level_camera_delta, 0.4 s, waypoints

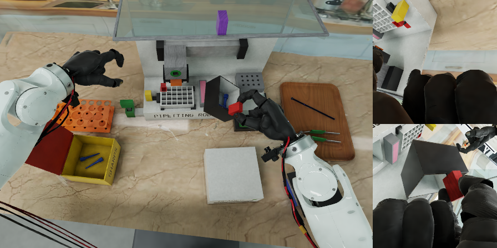R 135 547 289, -99 3 16, -16 -2 -99, 21, tips -25 -117 187, -9 -151 197, -24 -119 108, -11 -113 98, 0 -120 88. L -184 572 407, 64 76 3, -4 -1 100, 41, tips -51 126 202, -39 172 197, -32 128 106, -16 126 95, -5 130 83. Camera 777, 1 91 41, 100 -1 0

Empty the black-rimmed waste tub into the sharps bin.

R465482465485500528479t500500500i500500500r500500500l500500500 L500500500500500500502t500500500i500500500
